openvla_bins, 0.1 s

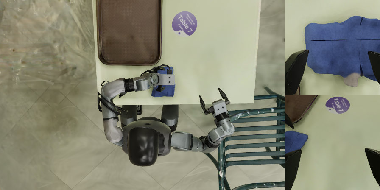R 300 -5 1188, -32 -86 40, 93 -37 -5, 82. L 104 -78 1314, 46 -6 88, -2 100 8, 81. Camera 1361, -3 23 -97

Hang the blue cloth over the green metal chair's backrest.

128 128 128 128 128 128 255 128 127 128 127 128 128 255
